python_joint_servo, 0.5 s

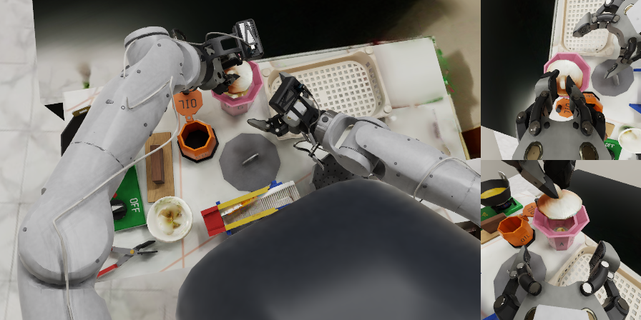R joints -84 -42 59 -103 -52 2 3, 460 -173 103, 82 48 -31, 50 -86 0, 118. L joints -5 -95 26 -42 20 -43 -15, 519 -129 164, 6 -57 -82, -98 13 -17, 12. Camera 181 19 1011, 19 -9 -98, -44 -90 0
right.servo_j([-1.471, -0.741, 1.024, -1.794, -0.902, 0.031, 0.060])
right.gripper.move(0.118)
left.servo_j([-0.090, -1.651, 0.445, -0.737, 0.351, -0.748, -0.256])
left.gripper.move(0.012)

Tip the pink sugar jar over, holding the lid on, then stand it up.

right.servo_j([-1.464, -0.770, 1.014, -1.788, -0.922, 0.063, 0.062])
right.gripper.move(0.119)
left.servo_j([-0.100, -1.656, 0.474, -0.738, 0.329, -0.744, -0.241])
left.gripper.move(0.000)
